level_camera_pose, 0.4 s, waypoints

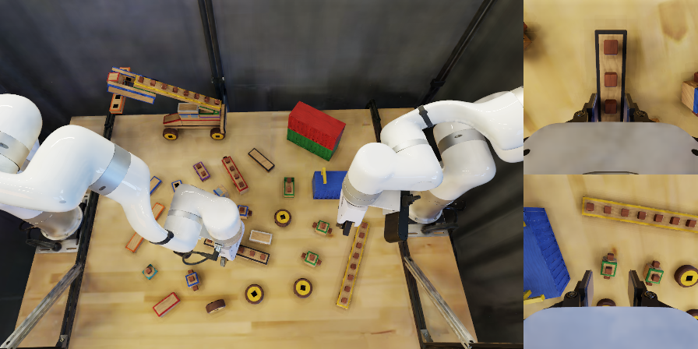R 195 832 285, 0 100 0, -22 0 -98, 40. L -101 959 237, -1 100 1, 31 0 95, 31. Camera 988, -2 90 44, 100 2 0
R549708321500600500478500402040 L475740309499600501531500595031

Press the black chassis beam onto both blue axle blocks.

R549708321499600500478500402040 L477729313500600500576500566020
